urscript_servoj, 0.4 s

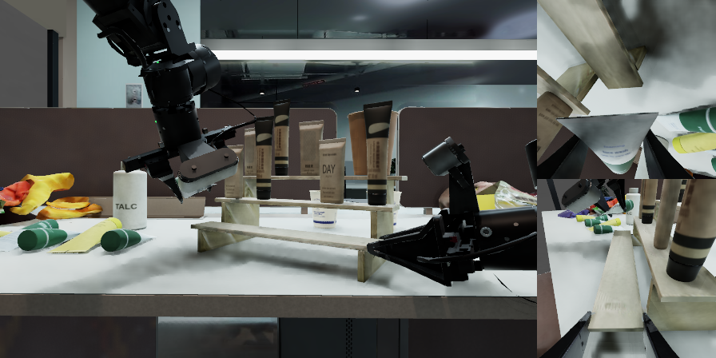R joints 8 120 18 89 -49 -10, 317 -134 39, 54 83 -17, 84 -55 -1, 49. L joints -26 110 87 -34 -11 123, 458 125 97, 53 -6 -85, -47 81 -35, 46. Camera -38 -5 116, 100 2 0, 2 -100 0
servoj([0.1432, 2.0893, 0.3148, 1.5578, -0.8629, -0.1825]) # right
rq_move(113) # right
servoj([-0.4536, 1.9264, 1.5151, -0.5917, -0.1902, 2.1518]) # left
rq_move(122) # left

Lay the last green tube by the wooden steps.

rq_move(134) # right
servoj([-0.3895, 2.0127, 1.5945, -0.6921, -0.1630, 2.5196]) # left
rq_move(140) # left
